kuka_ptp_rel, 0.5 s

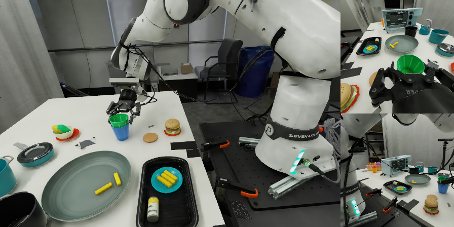R joints -33 55 -14 -85 60 87 32, 546 -232 85, 20 86 -46, 97 -24 -1, 88. Camera 365 380 449, -5 -88 -48, -100 8 -4

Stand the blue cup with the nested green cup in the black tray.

PTP_REL {A1 -0.02, A2 0.07, A3 0.00, A4 0.09, A5 0.00, A6 -0.01, A7 -0.01}
GRIP(85.4)
